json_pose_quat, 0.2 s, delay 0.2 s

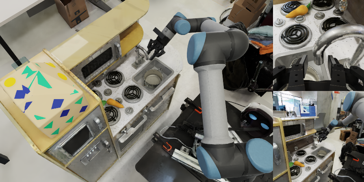R 729 -218 210, 11 76 -64, 98 -19 -6, 34. Camera 181 439 1226, 36 -36 -86, -71 -71 0
{"arm": {"position": [0.729, -0.218, 0.210], "rotation": [0.290, -0.706, -0.566, -0.312], "gripper": 0.034}}

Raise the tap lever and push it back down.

{"arm": {"position": [0.728, -0.233, 0.229], "rotation": [0.286, -0.707, -0.567, -0.312]}}
